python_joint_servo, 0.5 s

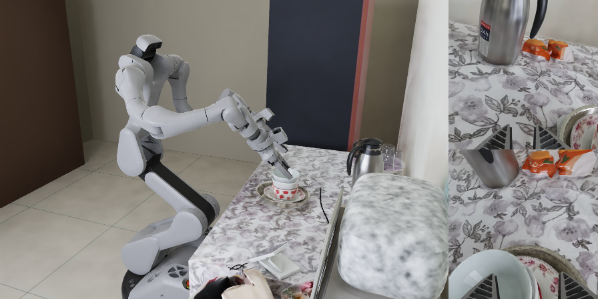R joints -15 -42 -45 -84 88 -64 -13, 538 -82 184, 46 48 -75, 44 -85 -28, 55. L joints 73 11 -5 -133 -60 71 39, 451 182 177, 81 -15 -57, -2 -97 23, 20. Base. Camera 914 -1663 865, -36 87 -34, 92 39 0
right.servo_j([-0.270, -0.726, -0.793, -1.471, 1.539, -1.124, -0.219])
right.gripper.move(0.055)
left.servo_j([1.267, 0.199, -0.091, -2.325, -1.047, 1.236, 0.676])
left.gripper.move(0.020)
base.move(0.000, 0.000, 0.000)

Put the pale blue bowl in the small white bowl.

right.servo_j([-0.205, -0.936, -0.773, -1.607, 1.795, -1.195, -0.299])
right.gripper.move(0.060)
left.gripper.move(0.022)
